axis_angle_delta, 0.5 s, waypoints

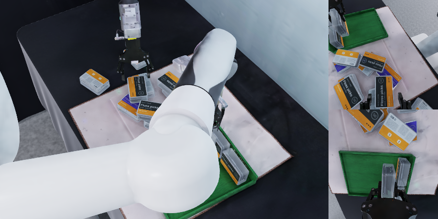R 503 -107 121, 0 1 -100, 100 -2 0, 29. L 443 179 97, -18 -47 -86, -94 35 0, 69. Camera 141 -550 932, 30 54 -79, 88 -48 0

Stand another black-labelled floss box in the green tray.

right position: 0.1 -0.1 -0.5; rotation: -0.73 -0.35 0.59 0.3; gripper: 0.0
left position: 0.1 0.0 -0.7; rotation: 0.48 -0.65 0.59 0.2; gripper: 6.9
